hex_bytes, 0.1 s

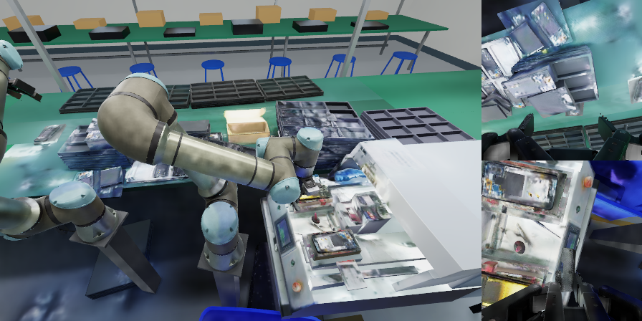R 204 689 504, 1 100 0, -95 1 -31, 19. L -816 385 766, 9 87 48, -98 0 18, 88. Camera 1566, 0 69 73, 100 1 0

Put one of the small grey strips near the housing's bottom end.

9347988278147FE883FE8800800800800800800000
